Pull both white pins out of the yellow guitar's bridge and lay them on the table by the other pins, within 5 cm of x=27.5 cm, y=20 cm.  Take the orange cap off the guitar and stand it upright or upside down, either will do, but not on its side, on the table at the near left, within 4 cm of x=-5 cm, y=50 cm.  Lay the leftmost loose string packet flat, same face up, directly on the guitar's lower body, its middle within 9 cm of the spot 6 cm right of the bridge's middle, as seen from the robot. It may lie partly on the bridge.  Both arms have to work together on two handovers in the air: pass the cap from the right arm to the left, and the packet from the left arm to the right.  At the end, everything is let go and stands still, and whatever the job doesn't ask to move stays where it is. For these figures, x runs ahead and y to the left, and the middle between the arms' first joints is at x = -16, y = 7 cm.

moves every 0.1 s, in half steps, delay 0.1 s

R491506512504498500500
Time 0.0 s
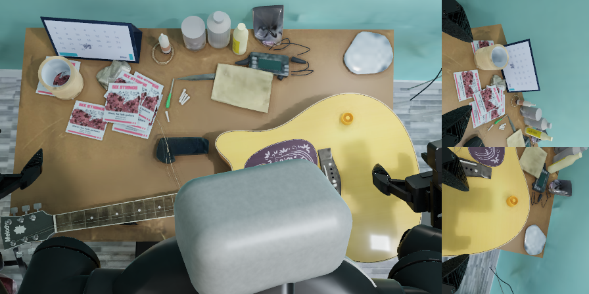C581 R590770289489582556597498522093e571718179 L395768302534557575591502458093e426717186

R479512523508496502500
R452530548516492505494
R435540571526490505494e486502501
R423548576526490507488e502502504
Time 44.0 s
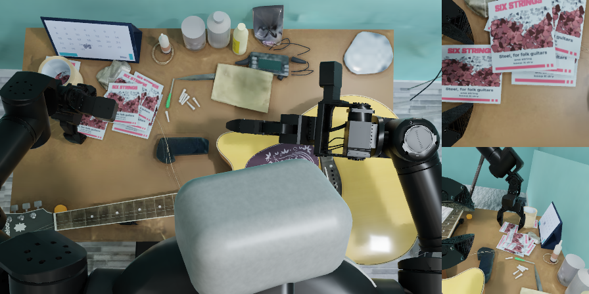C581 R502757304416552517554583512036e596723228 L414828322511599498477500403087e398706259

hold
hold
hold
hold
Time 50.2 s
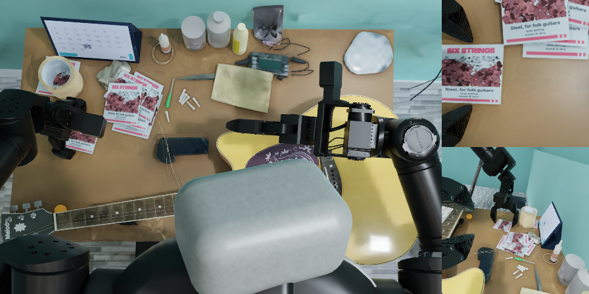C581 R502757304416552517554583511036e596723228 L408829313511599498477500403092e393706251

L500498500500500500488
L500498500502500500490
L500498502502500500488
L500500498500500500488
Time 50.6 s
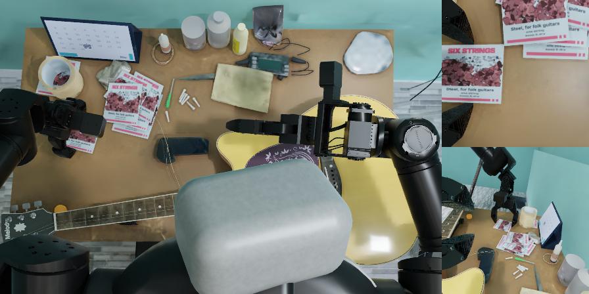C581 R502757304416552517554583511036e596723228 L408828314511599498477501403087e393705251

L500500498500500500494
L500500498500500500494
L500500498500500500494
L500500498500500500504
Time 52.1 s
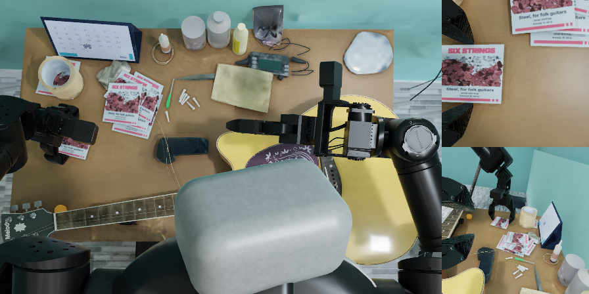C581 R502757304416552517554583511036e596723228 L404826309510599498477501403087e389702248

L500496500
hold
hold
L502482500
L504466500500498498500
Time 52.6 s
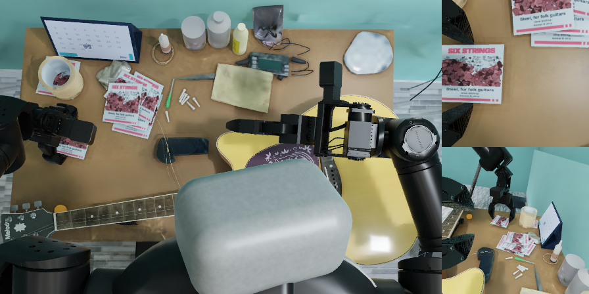C581 R502757304416552517554583511036e596723228 L404824309511599498477501403087e387700247

L504428502500496496500
L504402500500496494500
L504384506502496494500
L506380502502496494500
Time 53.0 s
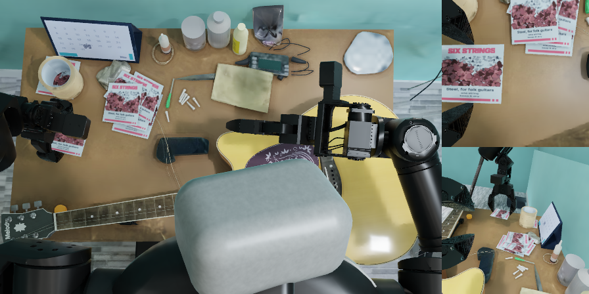C581 R502757304416552517554583511036e596723228 L405809309514599498480501402087e381691244

L530386501502496494500
L546392500500496494500
L582412496499492484500
L598426497501486478500
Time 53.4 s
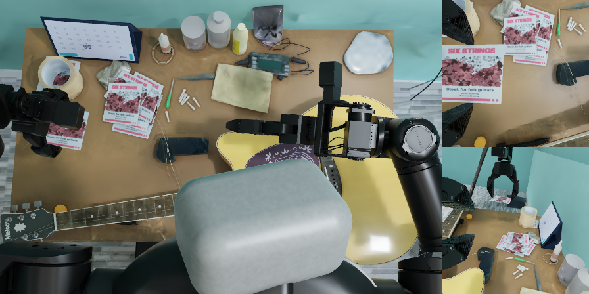C581 R502757304416552517554583511036e596723228 L412787309520598499486502401087e375676242

L614450495501484476500
L618466495501486476500
L628478492501486476500
L628480492501486478500e516562491
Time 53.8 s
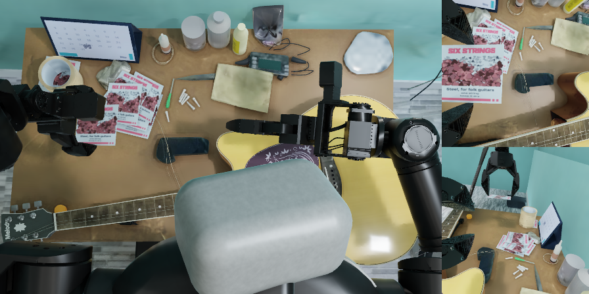C581 R502757304416552517554583511036e596723228 L435778308536593503498504400087e374675241

L632480492501488476500e522576491
L632480494501486474500
L630482496499484476500
L632480494499486476500
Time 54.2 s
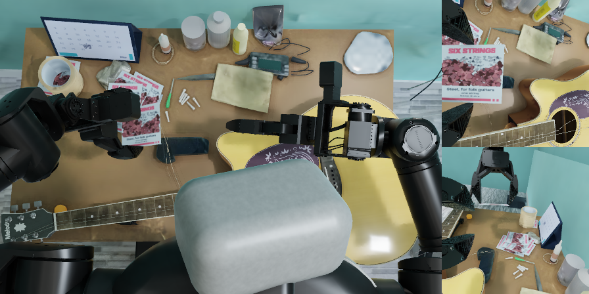C581 R502757304416552517554583511036e596723228 L460775307549587508510503401087e379688240

L630478496501486478500
L624480492501488478500
L594484494501492482500
L560490495499494488500e534544492
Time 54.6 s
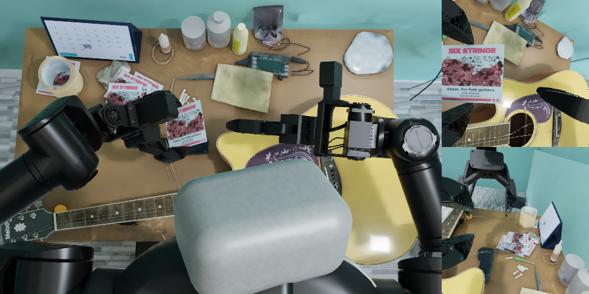C581 R502757304416552517554583511036e596723228 L483772306560579514520501402087e387702240

L528496497e520526493
L514496497
hold
hold
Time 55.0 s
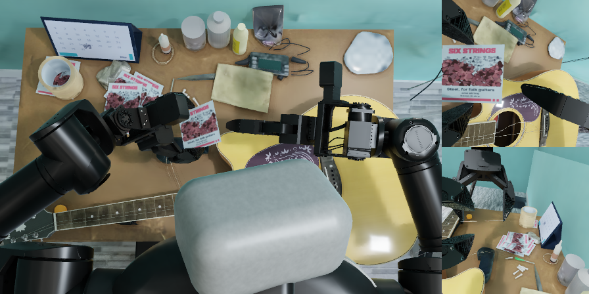C581 R502757304416552517554583511036e596723228 L489771305563576514522500402087e390707239

hold
R488506503
R476512505500498498500
R458520506500498498494
R450524510500498500494
R454520506500498502488
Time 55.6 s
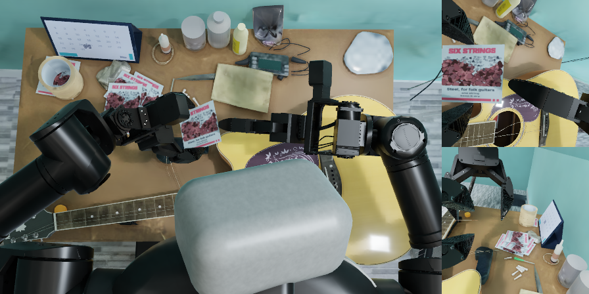C581 R497761305417554516556582512033e592725230 L489771305563576514522500402087e390707239

R466516508500500500489
R482508503500500500488
R492502500500500500488
R498498502500500500489
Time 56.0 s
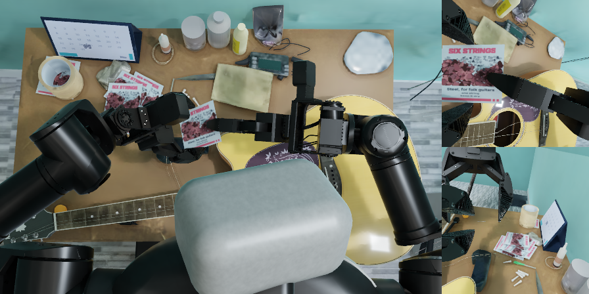C581 R492763306417553516555582512020e588726231 L489771305563576514522500402087e390707239

R498498502500500500490
R498498500500500500492
R498500500500500500494
R498500500500500502495
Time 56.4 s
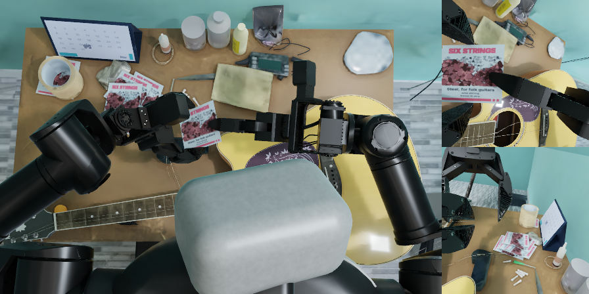C581 R492763306417554516556582512005e588726231 L489771305563576514522500402087e390707239

hold
hold
hold
hold
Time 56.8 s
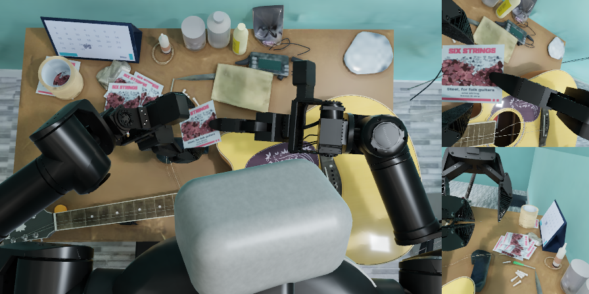C581 R492763306417553516555583512002e588726231 L489771305563576514522500402087e390707239

R498500500500500500504
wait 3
L500500500500500500514
L500500500500500500506
L500500498500500500505
hold
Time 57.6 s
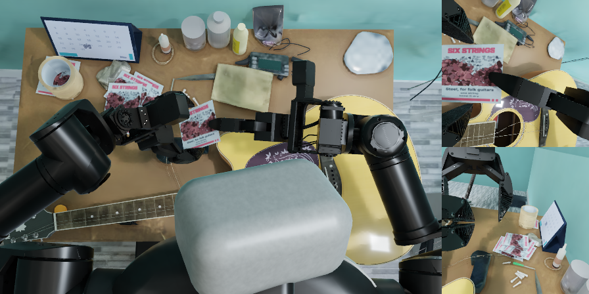C581 R491763306417553516555583512002e588726231 L489771306563576514522500402090e390707239

hold
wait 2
L490490496
L480478497
R518500497 L450458496
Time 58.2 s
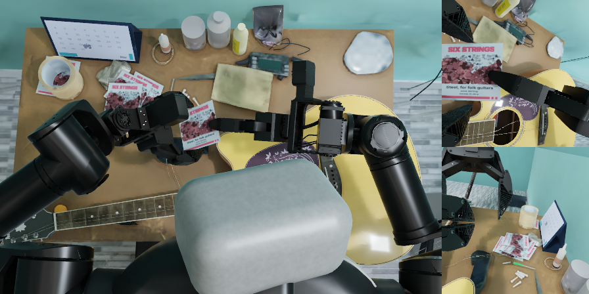C581 R491763306417553516555583512002e588726231 L488769305563576514522500402092e389705238

R534500492 L426444491
R575504484500506502500 L392448501500484508500
R605506477500514504500 L372460506499470512500
R631516472500520502500 L374470508498468510500e473448425
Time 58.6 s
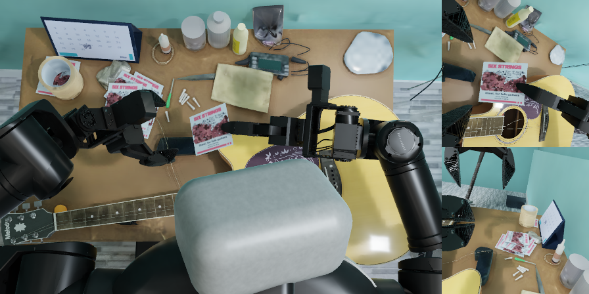C581 R501763304416552519554584511002e594724226 L472760304561577518529499404092e380693232

R637514466500520502500 L384476507498472510500e492476420
R642516463500522502500 L418484504498480506500
R643514465500522504500 L448488504500488504500
R640516463500522504500 L476496501
